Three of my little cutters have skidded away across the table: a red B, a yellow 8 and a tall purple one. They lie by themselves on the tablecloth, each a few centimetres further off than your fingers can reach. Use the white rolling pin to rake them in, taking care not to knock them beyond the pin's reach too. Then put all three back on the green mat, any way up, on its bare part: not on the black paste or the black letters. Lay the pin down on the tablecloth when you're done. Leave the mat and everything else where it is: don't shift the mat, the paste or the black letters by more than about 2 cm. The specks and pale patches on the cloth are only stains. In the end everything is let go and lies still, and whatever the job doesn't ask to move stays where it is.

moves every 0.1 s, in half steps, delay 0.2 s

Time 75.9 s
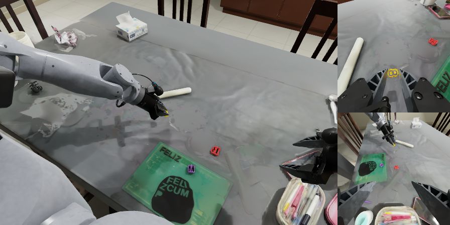C549 R575624320448571547568501574082e561569231 L498665384562576518526502403024e391578360

L468502359
L471504374
L476504389
L483526422
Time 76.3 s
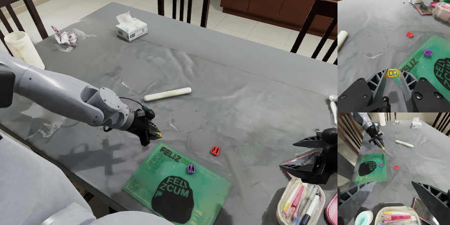C549 R575624320448571547568501574082e561569231 L492665358562576518526501403024e383580357

L490550446
L493556472
L496550489
L499532498
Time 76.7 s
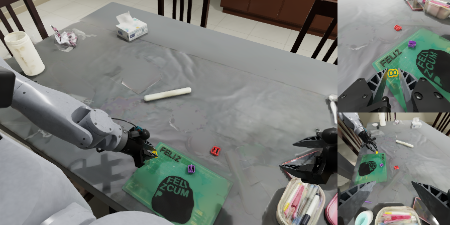C549 R575624320448571547568501574082e561569231 L489672346563576517525500403024e382585355

L499520498
L499510498
L499504498
hold
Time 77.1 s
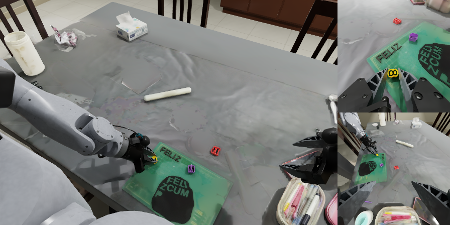C549 R575624320448571547568501574082e561569231 L489677346562576517526500403024e384587354

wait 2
L500500500500500500516
L500500500500500500516
L500500500500500500512
hold
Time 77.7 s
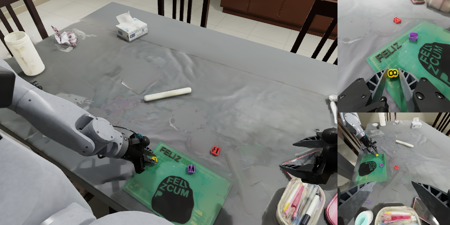C549 R575624320448571547568501574082e561569231 L489677346562576517525500403037e384587354

hold
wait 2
L500490500
L500478500
L504456502
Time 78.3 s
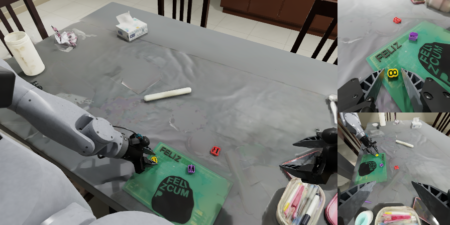C549 R575624320448571547568501574082e561569231 L489676345562576516525500403038e384587355

L510442506500496500500
L541450511499484498500
L568466514501476497500
L601482511501468497508
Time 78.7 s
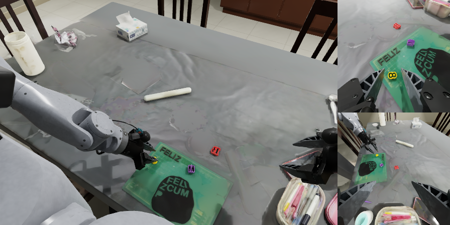C549 R575624320448571547568501574082e561569231 L492668347561577520531500405038e387587355

L620494512500462500508
L631496508499460498508
L631496510498458497500
L626500511499458498506
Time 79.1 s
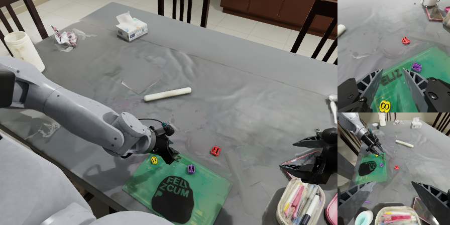C549 R575624320448571547568501574082e561569231 L514666351553577537556501417047e408595353

L624498512499458498500
L608498507497464499505
L589498506498470501500
L559500506500480500500
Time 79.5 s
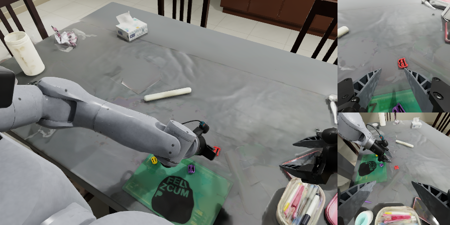C549 R575624320448571547568501574082e561569231 L538665355541576550578500437054e435600342

L538500501500488500500
L515500505500494500500
L505498501
hold
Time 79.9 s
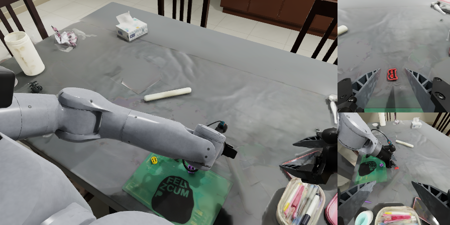C549 R575624320448571547568501574082e561569231 L546666355535577554584500446055e448599334

hold
L498514504
L496528505
L493548504
L494560501
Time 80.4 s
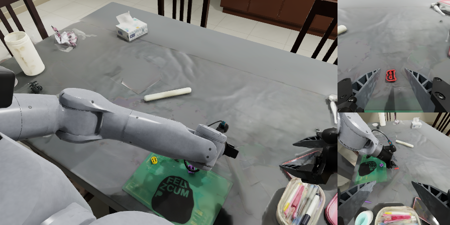C549 R575624320448571547568501574082e561569231 L546668356535576554584500446055e448600333

L493548500
L495532499
L501514497500500500460
L498506497500500500460
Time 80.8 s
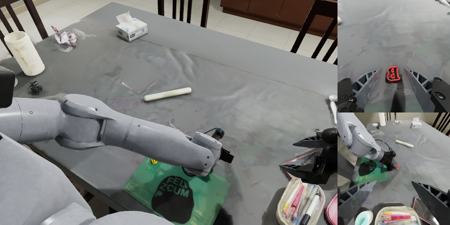C549 R575624320448571547568501574082e561569231 L545677357535576554584500446055e449601330

L498502497500500500460
L499502498500500500472
L499502498500500500472
L499502498500500500472
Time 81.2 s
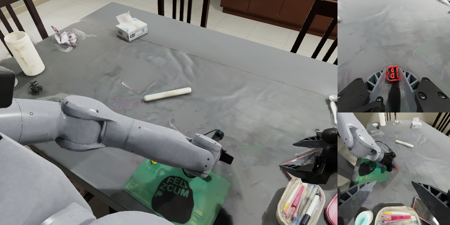C549 R575624320448571547568501574082e561569231 L545677356535576554584499446029e449602330

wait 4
L500490500
L500478500
L500452500
L502434499
L494442473500508500490
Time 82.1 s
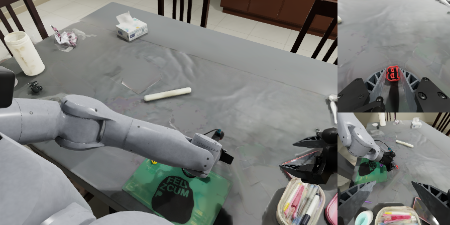C549 R575624320448571547568501574082e561569231 L544673356534577554584500446029e447601331

L482458448500514500490
L467480418499518498490
L456496396499522498490
L458506399500522500490
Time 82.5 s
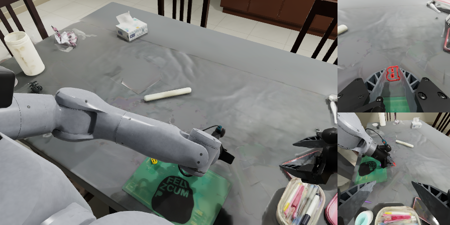C549 R575624320448571547568501574082e561569231 L541664346539576552580500440029e443602336

L466508416500518500490
L475530445500512500490
L485552465498508501490
L489554485
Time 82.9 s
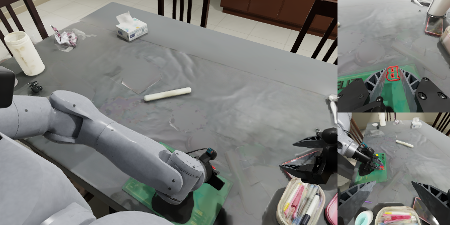C549 R575624320448571547568501574082e561569231 L534667329546576546571500430029e437606336

L496542498
L500526500
L502516499
L503506501
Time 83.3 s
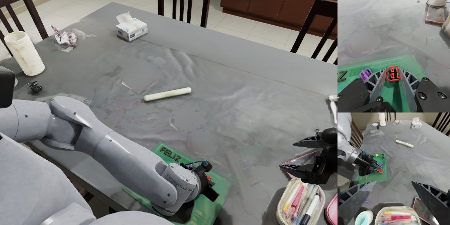C549 R575624320448571547568501574082e561569231 L533676327545577545570500429029e436608334

hold
hold
hold
L500500500500500500516
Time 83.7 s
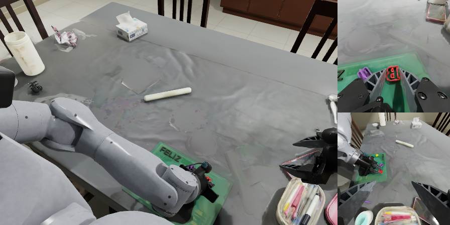C549 R575624320448571547568501574082e561569231 L533677327546577545570500429029e436608334

L500500500500500500516
L500500500500500500513
hold
hold
hold
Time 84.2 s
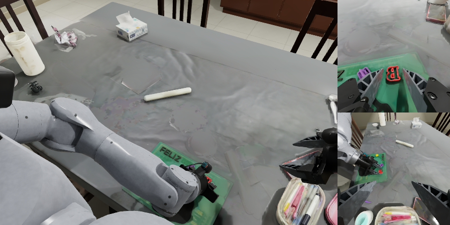C549 R575624320448571547568501574082e561569231 L533677327546577545570500429044e436608334

hold
L500488500
L500478500
L498450504
L491430508
L467418519501502497514
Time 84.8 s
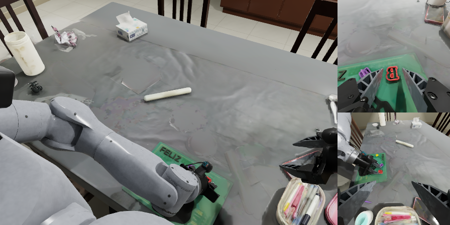C549 R575624320448571547568501574082e561569231 L532672327545577545570501429044e434607336

L440414532501504497514
L423418542500504500521
L419418544501504497514
L430432538501504497516e432450558
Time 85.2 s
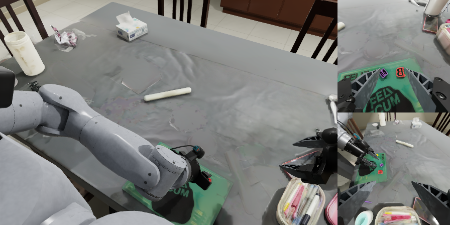C549 R575624320448571547568501574082e561569231 L522656331546577544569500427064e426602345

L438444533500502500510e445448548
L461458525503502501508
L476472518
L489488509
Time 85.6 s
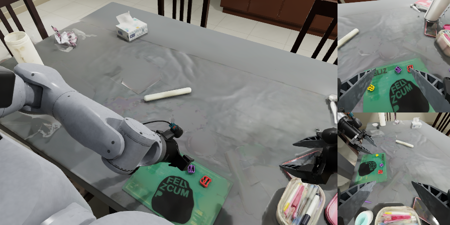C549 R575624320448571547568501574082e561569231 L509645337548577543567500426081e415595353

L496494505e496486509
Le501488506
hold
hold
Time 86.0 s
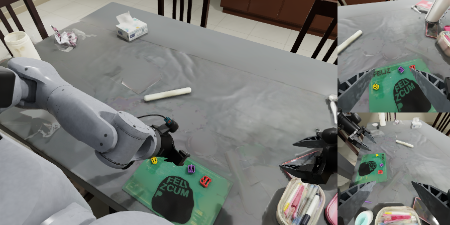C549 R575624320448571547568501574082e561569231 L508643339547577543567500426082e413593355

hold
hold
hold
hold
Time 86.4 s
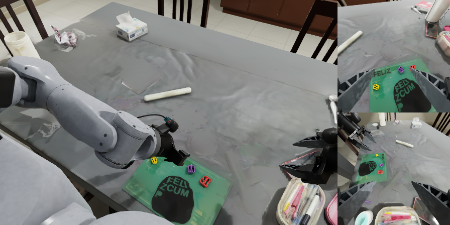C549 R575624320448571547568501574082e561569231 L508643338548577543567500426082e413592355

hold
hold
hold
hold
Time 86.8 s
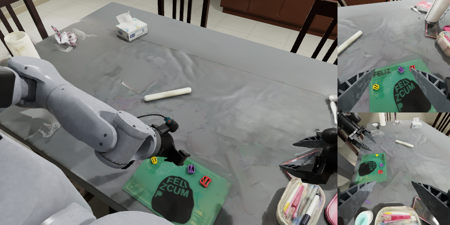C549 R575624320448571547568501574082e561569231 L508643338548577543567500426082e413592355

hold
hold
hold
hold
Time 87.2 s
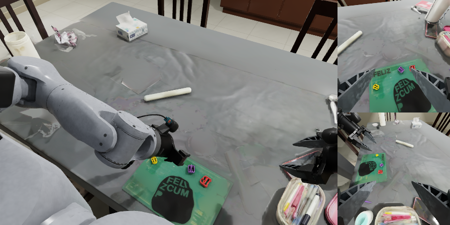C549 R575624320448571547568501574082e561569231 L508643338548577543567500426082e413592355

done
